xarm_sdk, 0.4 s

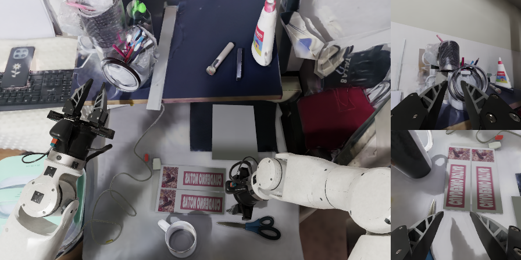R 387 -104 39, -1 44 -90, 100 3 0, 56. L 524 221 424, 92 -30 26, -31 -95 0, 27. Camera 102 -8 1051, 46 1 -89, 3 -100 0
right.set_servo_cartesian([387.4, -103.9, 38.9, -180.0, -25.8, 91.8])
right.set_gripper_position(582)
left.set_servo_cartesian([523.6, 221.4, 423.9, 0.2, -74.9, 161.6])
left.set_gripper_position(283)

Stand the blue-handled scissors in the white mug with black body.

right.set_servo_cartesian([374.5, -120.0, 44.3, -180.2, -28.0, 91.1])
right.set_gripper_position(597)
left.set_servo_cartesian([523.7, 221.4, 423.8, 0.1, -74.8, 161.7])
left.set_gripper_position(290)
